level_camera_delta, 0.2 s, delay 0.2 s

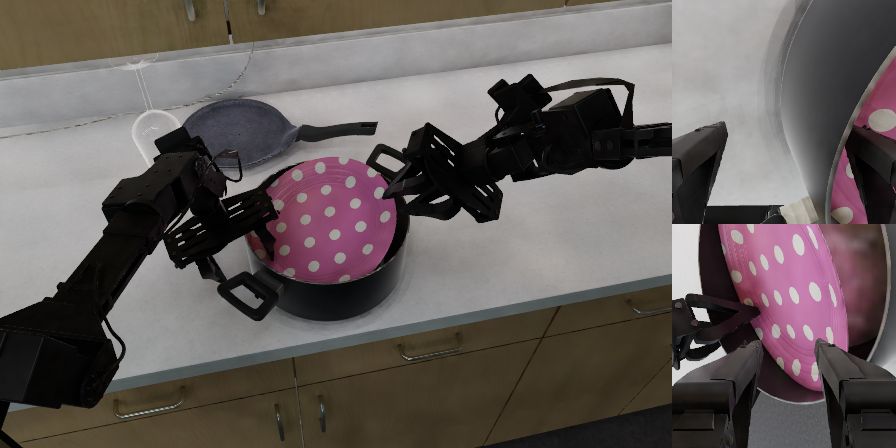R 81 531 503, -63 70 33, 72 69 -9, 30. L -130 652 489, 21 97 11, 88 -24 42, 68. Camera 709, 0 75 66, 100 0 0

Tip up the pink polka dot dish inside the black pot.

R504502500500500500499 L499517495497500501500
